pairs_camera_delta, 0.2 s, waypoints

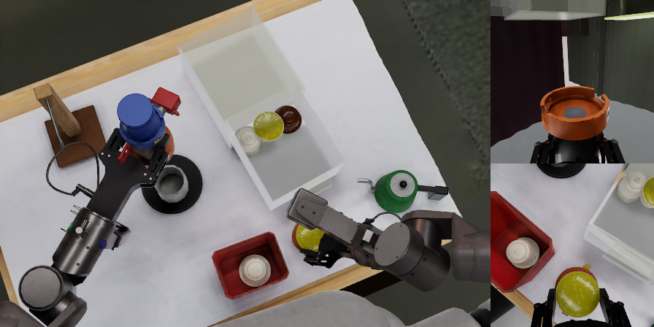R 120 124 1145, -41 1 91, 48 -85 22, 55. L -145 -43 998, 46 -86 24, -89 -44 12, 48. Camera 1214, 0 -26 -97

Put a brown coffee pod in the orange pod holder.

R: position x=-2 y=+0 z=+6 rotation rx=+0.4 ry=-0.5 rz=-0.3 grip=+13 | L: position x=+0 y=+1 z=+0 rotation rx=-0.1 ry=+0.1 rz=-0.2 grip=-14
